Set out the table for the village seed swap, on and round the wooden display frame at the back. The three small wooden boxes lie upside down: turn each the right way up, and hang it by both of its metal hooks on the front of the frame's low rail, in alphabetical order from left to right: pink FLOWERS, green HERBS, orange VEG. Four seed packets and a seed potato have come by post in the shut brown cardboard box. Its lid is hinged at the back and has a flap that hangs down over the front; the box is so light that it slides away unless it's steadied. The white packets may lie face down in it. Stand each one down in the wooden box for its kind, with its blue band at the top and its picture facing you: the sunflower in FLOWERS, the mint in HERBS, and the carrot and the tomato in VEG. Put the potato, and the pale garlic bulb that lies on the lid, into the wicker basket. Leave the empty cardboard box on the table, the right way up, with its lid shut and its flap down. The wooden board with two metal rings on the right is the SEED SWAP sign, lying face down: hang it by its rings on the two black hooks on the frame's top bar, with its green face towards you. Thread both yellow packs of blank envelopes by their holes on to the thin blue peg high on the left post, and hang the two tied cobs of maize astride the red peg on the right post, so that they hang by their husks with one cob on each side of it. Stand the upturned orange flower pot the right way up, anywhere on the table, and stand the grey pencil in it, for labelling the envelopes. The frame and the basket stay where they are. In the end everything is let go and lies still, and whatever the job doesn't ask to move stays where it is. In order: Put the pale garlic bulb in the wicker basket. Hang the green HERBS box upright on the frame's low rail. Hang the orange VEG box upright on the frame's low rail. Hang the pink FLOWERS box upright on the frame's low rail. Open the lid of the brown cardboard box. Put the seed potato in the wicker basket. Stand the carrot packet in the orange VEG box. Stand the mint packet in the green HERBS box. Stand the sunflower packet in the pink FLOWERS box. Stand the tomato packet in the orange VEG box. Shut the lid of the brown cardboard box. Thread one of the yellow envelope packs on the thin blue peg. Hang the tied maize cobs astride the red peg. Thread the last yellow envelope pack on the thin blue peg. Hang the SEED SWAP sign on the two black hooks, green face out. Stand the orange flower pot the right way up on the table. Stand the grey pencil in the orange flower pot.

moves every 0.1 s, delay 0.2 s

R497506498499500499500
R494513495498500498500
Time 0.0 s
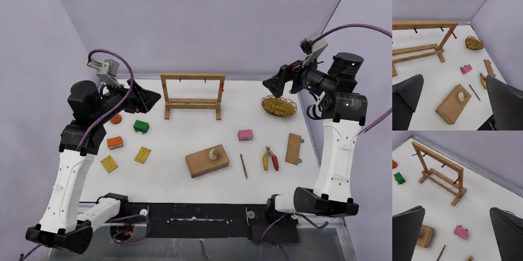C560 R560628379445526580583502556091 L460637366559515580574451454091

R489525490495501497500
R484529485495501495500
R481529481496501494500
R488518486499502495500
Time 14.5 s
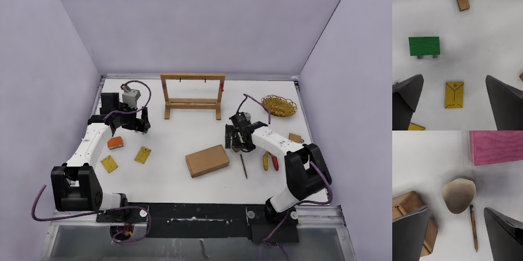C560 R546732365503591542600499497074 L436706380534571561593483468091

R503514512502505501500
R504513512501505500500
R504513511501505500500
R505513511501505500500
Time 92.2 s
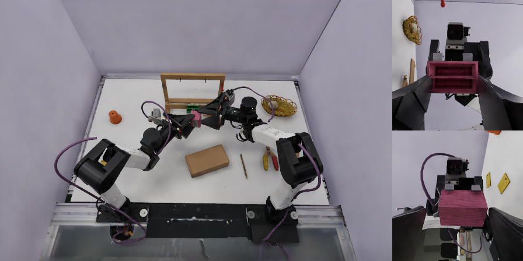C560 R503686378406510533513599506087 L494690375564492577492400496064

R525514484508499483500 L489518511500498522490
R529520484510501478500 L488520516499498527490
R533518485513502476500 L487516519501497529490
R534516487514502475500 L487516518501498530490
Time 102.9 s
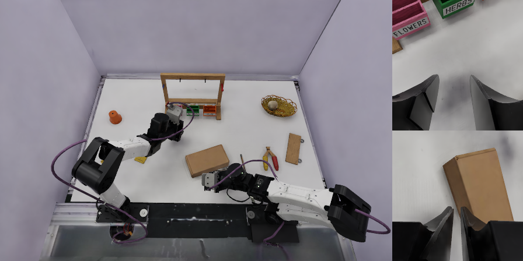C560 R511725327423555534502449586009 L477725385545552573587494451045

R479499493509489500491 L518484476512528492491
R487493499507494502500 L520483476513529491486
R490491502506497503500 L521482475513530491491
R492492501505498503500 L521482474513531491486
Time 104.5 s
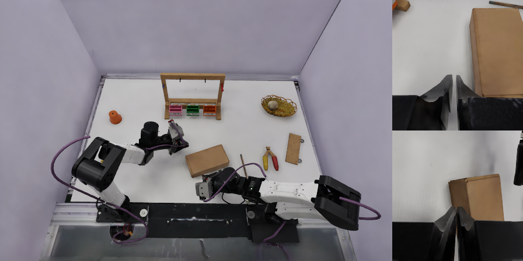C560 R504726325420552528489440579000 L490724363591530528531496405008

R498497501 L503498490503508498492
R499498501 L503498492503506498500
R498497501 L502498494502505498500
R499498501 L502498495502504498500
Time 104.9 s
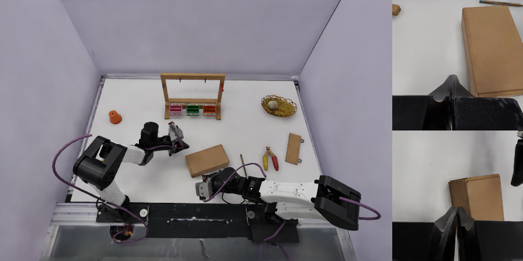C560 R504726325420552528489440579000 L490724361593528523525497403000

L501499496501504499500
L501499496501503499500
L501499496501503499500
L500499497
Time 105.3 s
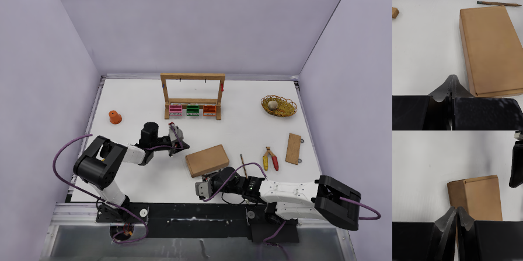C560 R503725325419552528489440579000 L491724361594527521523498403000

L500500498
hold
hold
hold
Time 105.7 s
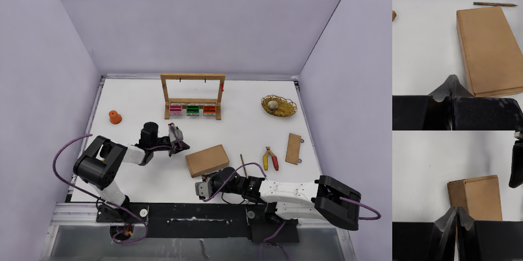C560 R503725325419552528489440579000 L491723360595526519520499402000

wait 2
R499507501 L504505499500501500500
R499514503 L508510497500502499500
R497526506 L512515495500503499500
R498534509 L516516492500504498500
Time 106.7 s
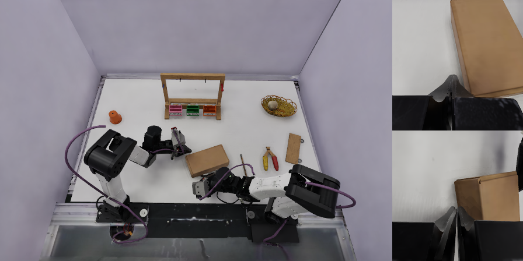C560 R502736328422556529488441580000 L493730358595526516517498402000

R497496508501498504500 L506497497
R497495507501498503500 L505497497
R497496505 L504498498
R497496505 L504499497
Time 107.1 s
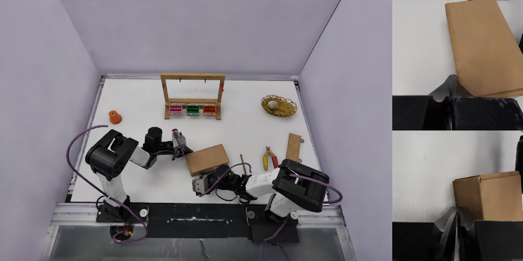C560 R501738331421553529489441580000 L495730357596524515516500401000

R497495505 L504499497
R498495505 L504499497
R498495505 L504499497
R498495505 L503499497
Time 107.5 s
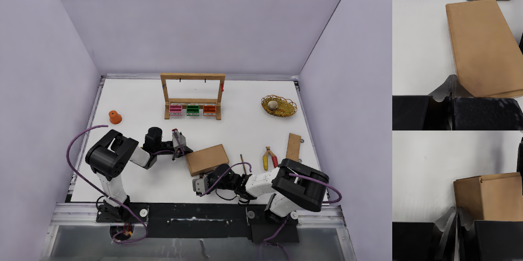C560 R501738331420553528489441580000 L495730358596524516516500401000

R498495505 L503499496
R498495505 L502499496
R497495504 L502499496
R497495504 L502499496
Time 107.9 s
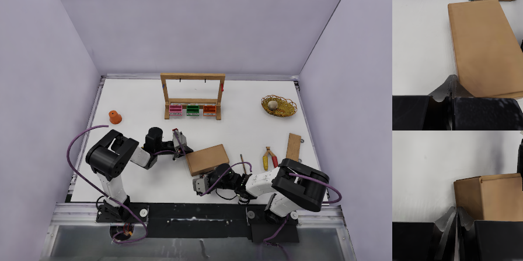C560 R501738331420553527488442580000 L495730358595525517518500402000

R497494504 L502499496
R497494504 L502499496
R497494504 L502499496
R497494504 L502500496
R497491503 L501500496
R498488502 L501500496
R498484501 L501500496
R499479501 L501500496
R498473501 L500500497
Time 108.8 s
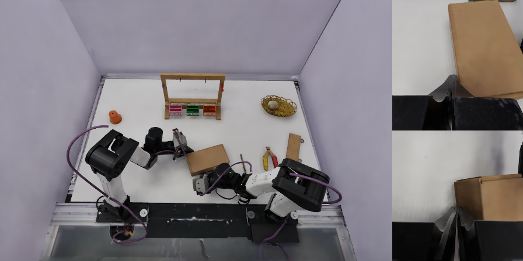C560 R501738331420554527487442580000 L495729358595524517518500402000

R497469501 L500500498
R497467502
R496464503 L499501498
R495463505 L499501498
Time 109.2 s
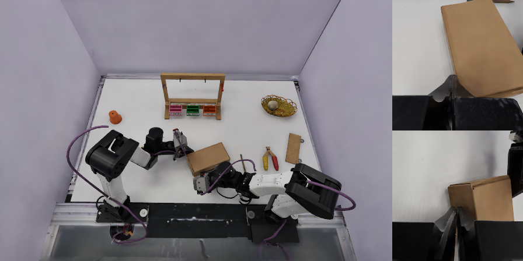C560 R502733331420554526487442580000 L496729357596524517517500402000

R495463506502502502500 L500501498
R498471501502502502500 L500501497
R502480495 L500501497
R507494488 L499500498
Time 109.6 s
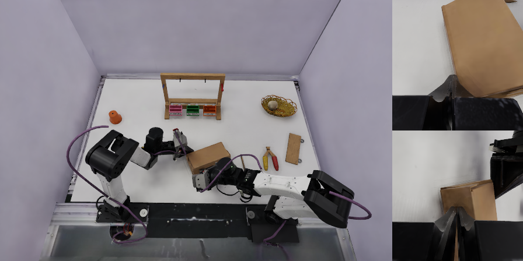C560 R500723331419553526487441580000 L496729358595525518518500402000

R512508480497501497500 L498500501
R513518479495501495500 L497500504
R515527477493500493500 L496499510
R517536477492501491500 L496499513503496500500
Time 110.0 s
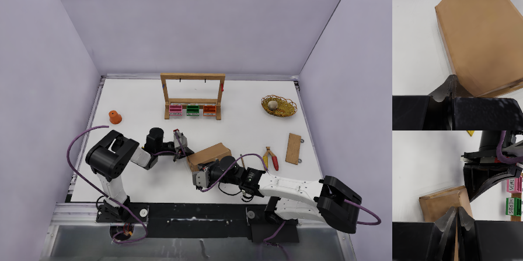C560 R499713332416544531493434575000 L496730355596525513514497401000

R519541476491500491500 L496498515503495500500
R519540477492500491500 L496498516504495500500
R518537478492500492500 L495498516504495500500
R516532480493500493500 L495498517504495500500
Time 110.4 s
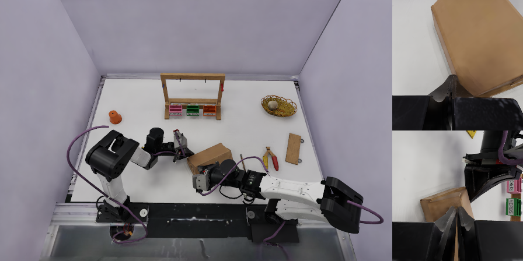C560 R499714330416545532493434575000 L496730354596525511512496401000

R516532480493500494500 L495498517504495500500
R517533480493501494500 L496498516504495500500
R516532481493500493500 L497499514504496500500
R515530483493500493500 L497499513503496500500
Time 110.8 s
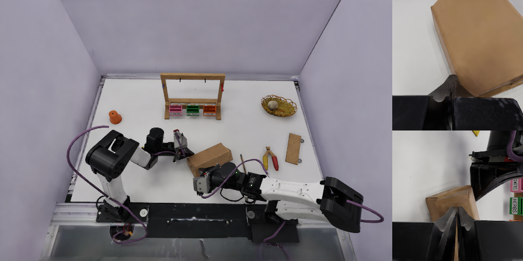C560 R500716328417545532493434575000 L496730354596524511512496401000

R515527485493500493500 L498500510503497500500
R515528485493500493500 L499500507502497500500
R515528485492500493500 L500500504
R515529485492500493500 L500500502
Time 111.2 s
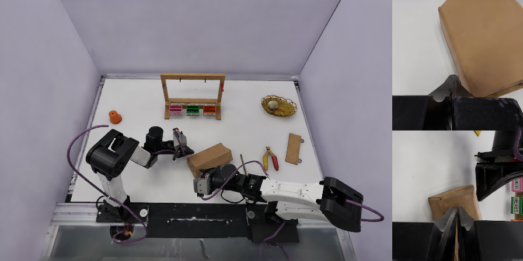C560 R500717328417545532493434575000 L496729357596524513514497401000

R514526487493500493500
R510519490495500494500
R507511494497500496500 L500501498
R504506497 L500501498
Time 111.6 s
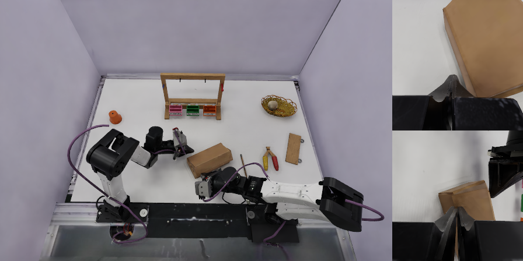C560 R503722325418549530491438578000 L496729358596524515516499401000

R503503500 L500501498
L500501498
L500501498
L500501498
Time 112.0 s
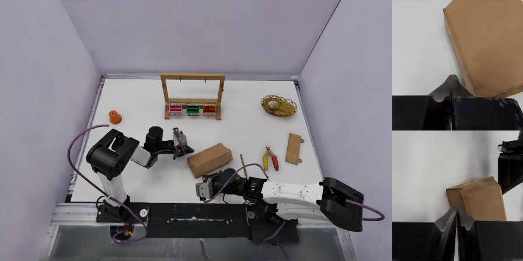C560 R504724323420552529490440580000 L496729358596524516516499401000

L500501498
L500501498
L500501498
L500501498
L500501498
L500501498
L499501498
hold
L499501499
hold
R500507502500498500500
R502514503500496500500
R504527506500493500500
R506536507500490501500
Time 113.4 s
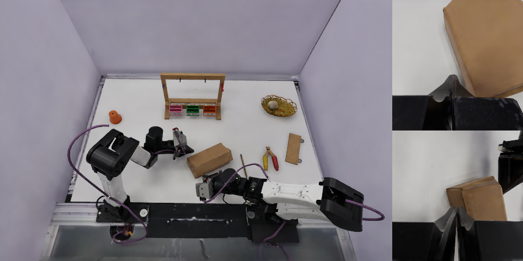C560 R504725324420552529489440579000 L496729358596524516516499401000

R501532509501488503500
R494521510502487506500
R484501513504488509500
R482493514503491508500
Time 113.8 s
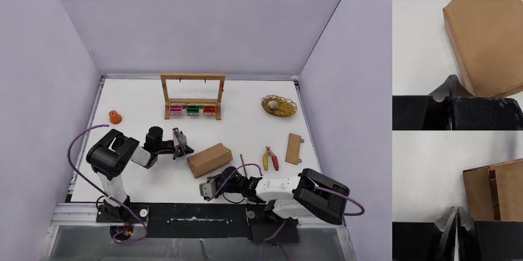C560 R509739327423558524483443581000 L496729358596524515516499401000

R486486509501493505500
R487480508500495503500
R490472505500496502500
R492465503500497503500
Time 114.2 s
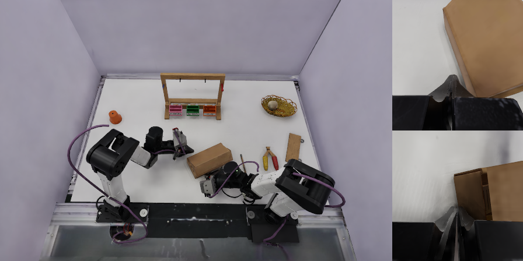C560 R507739331418554521481440578000 L496729358596524515516499401000

R493462501499498502500
R493464499
R492469504495501498500
R490472510492503497500
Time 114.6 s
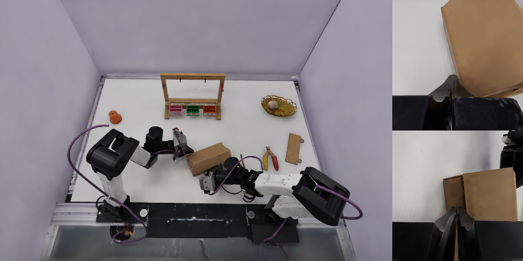C560 R505729332416550521482438576000 L496729358596524515516499401000

R489475516487509496500 L494498501500496501500
R489477519483514495500 L489496501500493502500
R491481522480519494500 L477490502499485504500
R493486524478522493500 L470482506500478504500
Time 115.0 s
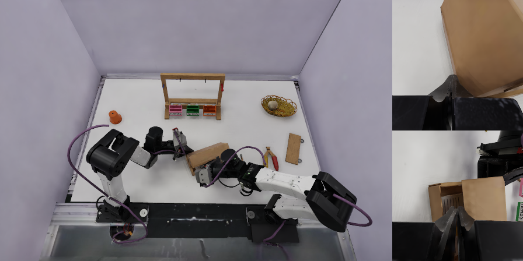C560 R500719336417552521483440579000 L495730357596524515516498401000

R495489526477523493500 L464476508500473505500
R495490527477524493500 L461476510499470506500
R495492528478525494500 L458478508496468507500
R494494528478525494500 L456480504494468508500
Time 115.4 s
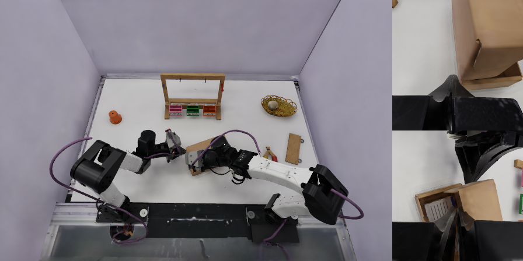C560 R496712343423559525495455589000 L487725356591528530532499405000

R498499519483520496500 L465491503493475507500
R498501519484520496500 L464494501492476507500
R498502520484520497500 L461497500489475508500
R496499520487517498500 L465497499491478507500
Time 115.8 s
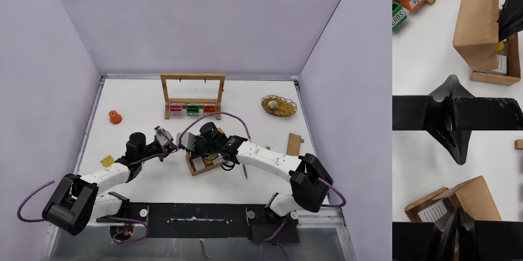C560 R492711351431567530512470595000 L477715357581530551553501415000

R495500523487518498500 L462486504494478505514
R496502521487519498500 L460483510494479505508
R495501520488518498500 L462481513495480504507
R495504520488518499500 L463474516498482503514
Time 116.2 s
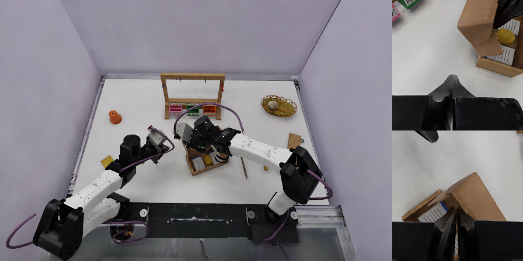C560 R490712356438572531525481595000 L467713355569538562567498426005

R497506519488518499500 L463474517499484502517
R496506521488519499500 L460473520499484502513
R496508521489518499500 L460470523501485502519
R496509519491516499500 L463468523502488501518
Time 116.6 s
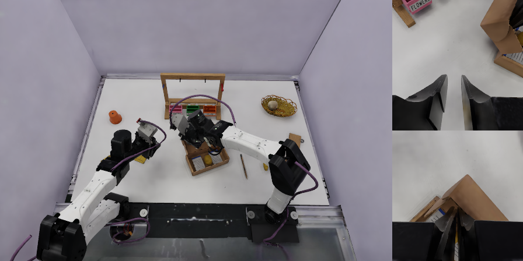C560 R488714362443576532538490592000 L455708359555543571580497440023

R497510518491515499500 L465469523503490501513
R498506514493512499500 L475476518503494501500
R499504512495510499500 L476475518503495501512
R500502510496509500500 L475472519503495502512
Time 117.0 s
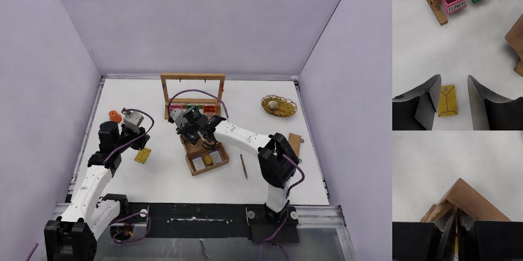C560 R486718367449579532549496587000 L442702366543544579588497453040

R501499509497507500500 L479473518504495502509
R503494504500503500500 L485476514505497502500
R505490498502498501500 L493483509504499501500
R511484489505495501514 L495486507503500501500
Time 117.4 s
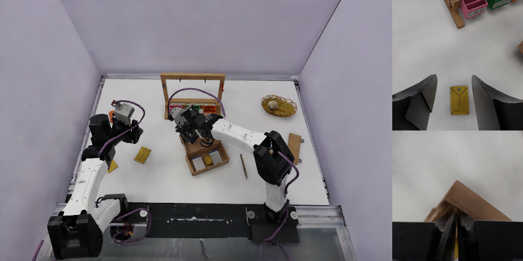C560 R485719368451581533554499584000 L435697370538545581591497460052

R517480480507493501506 L497485507504500502500
R522481476506500501511 L499485506505501502500
R523483478504507502500 L499485506505501502500
R524493479501515501518 L499485506505501502500
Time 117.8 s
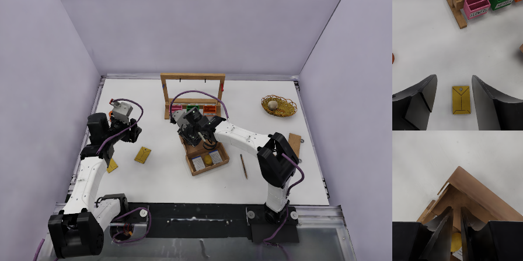C560 R490719364452581532552497586007 L434697371537545581592496460052

R527503477498521500512 L499485506505500502500
R529506477496525500519 L499486506504500501500
R529505478496527500512 L499491504503500501500
R519500487498521501508 L499495503
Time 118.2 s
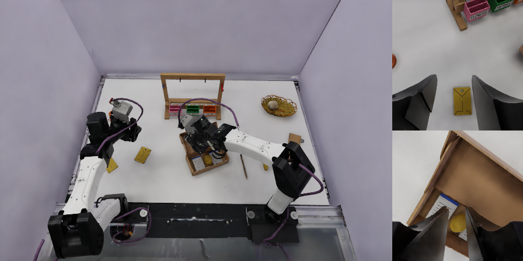C560 R498719357456582537560496580024 L434695371537544582591497460052

R519500487498520501512
R520503486497519500511
R523505483496518499508
R517502487497514499500
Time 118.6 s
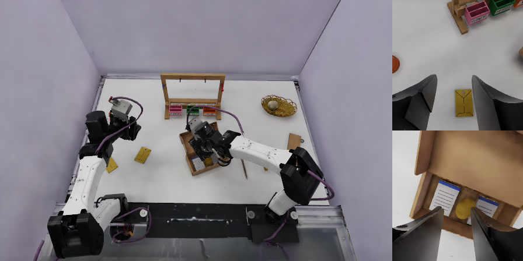C560 R504720352464583543574498567041 L434694372537543582591499459052

R515501489498512499509
R514502490498511499509
R515503489498511498507
R514501489498510498500
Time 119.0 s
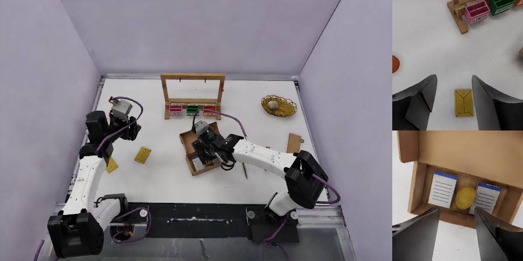C560 R508721349469584545582500558050 L434694372537543582591499459052

R514501490499509498500
R513501490499508498500
R513502491499508498500
R512501492499507498500
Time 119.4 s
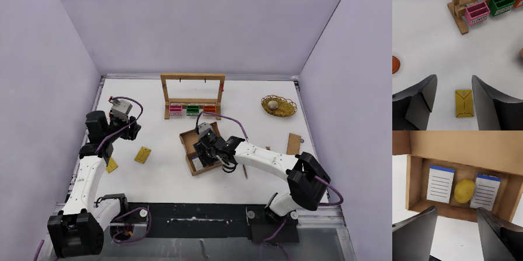C560 R510722347473585545586500552054 L434693372537543582591499459052

R510501493499506498500
R509500494499504498500
R507499495499503498500
R507499495500503498500
